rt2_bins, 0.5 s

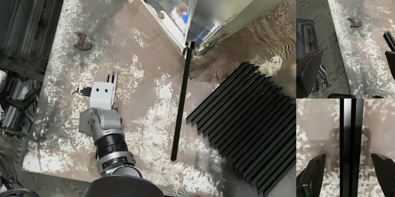R 263 118 17, 25 1 -97, 3 -100 0, 57. L 291 297 162, 76 -26 -59, -30 -95 3, 82. Camera 98 -15 934, 25 4 -97, 15 -99 0

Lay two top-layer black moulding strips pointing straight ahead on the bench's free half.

0 129 114 178 128 128 128 78 128 128 128 128 128 128 0
